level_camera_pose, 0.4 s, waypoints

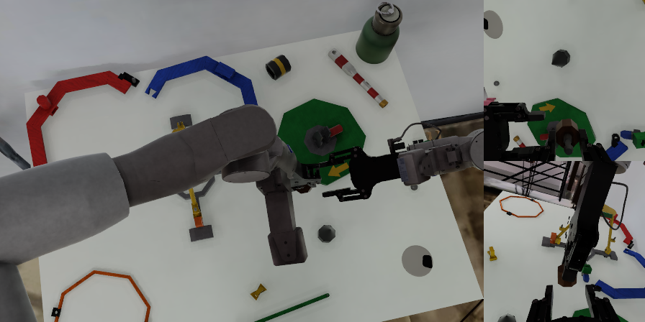R 148 823 237, -93 36 -10, -20 -27 94, 43. L 103 821 229, 35 93 6, -93 36 -9, 29. Camera 960, 0 95 31, 100 0 0
R537706309407536490480473594043 L526705307535593506407536491029

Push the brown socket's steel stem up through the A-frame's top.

R530709308407536490480473594043 L526705307535593506407536491000
